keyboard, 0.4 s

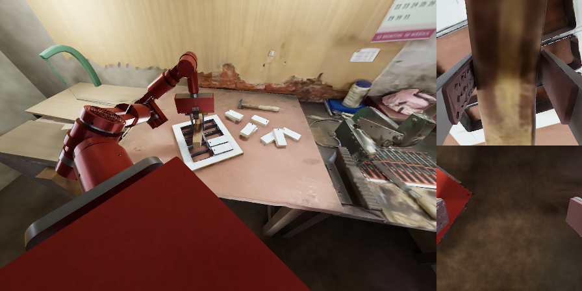R 507 415 -127, 13 97 19, 99 -10 -13, 94. L -99 464 558, 0 100 0, -100 0 -5, 45. Base. Head 46 47. Camera 559, 0 74 68, 100 -1 0

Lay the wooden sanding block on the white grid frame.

L> a23 f45 w14 x39 B 0 0 0.2
